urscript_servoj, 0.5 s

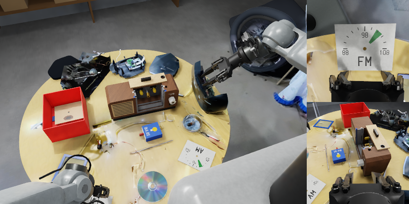R joints -13 23 -19 90 33 -26 -65, 527 -214 225, 22 66 -72, 96 -29 3, 47. L joints -51 -20 134 -119 84 -24 22, 298 322 8, 17 -7 -98, 42 91 1, 80. Camera -6 195 891, 58 -20 -79, -33 -94 0
servoj([-0.2209, 0.4074, -0.3231, 1.5669, 0.5839, -0.4522, -1.1278]) # right
rq_move(121) # right
servoj([-0.8833, -0.3510, 2.3362, -2.0705, 1.4692, -0.4135, 0.3787]) # left
rq_move(26) # left

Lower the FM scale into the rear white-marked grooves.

rq_move(124) # right
servoj([-1.0569, -0.2979, 2.4535, -2.1208, 1.4828, -0.4800, 0.3629]) # left
rq_move(187) # left
